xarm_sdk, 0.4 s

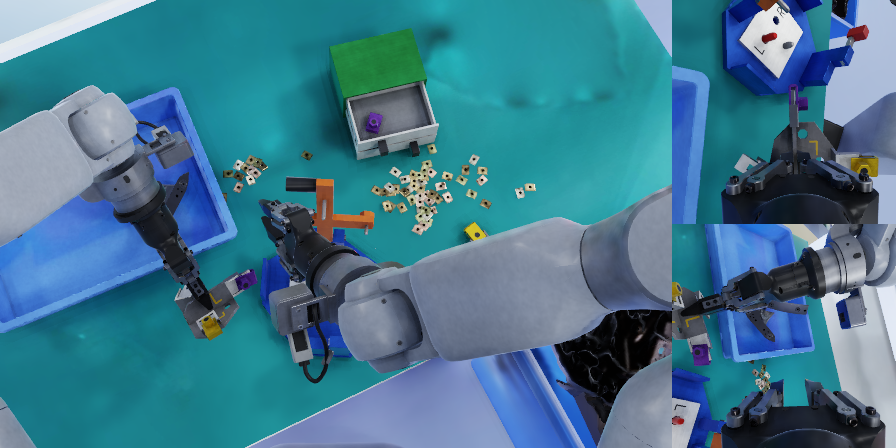R 440 87 226, 61 48 -64, 68 10 73, 24. L 349 176 101, -59 -38 -72, -61 -38 70, 4. Camera 115 3 1254, 29 0 -96, -2 -100 0
right.set_servo_cartesian([440.4, 87.0, 226.3, 131.2, -15.4, 114.9])
right.set_gripper_position(231)
left.set_servo_cartesian([348.7, 175.8, 101.3, 135.8, -0.3, -57.4])
left.set_gripper_position(37)

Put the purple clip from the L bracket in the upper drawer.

right.set_servo_cartesian([396.1, 96.8, 182.5, 132.1, -12.7, 125.0])
right.set_gripper_position(243)
left.set_servo_cartesian([348.3, 176.7, 101.1, 135.9, 0.0, -57.3])
left.set_gripper_position(0)
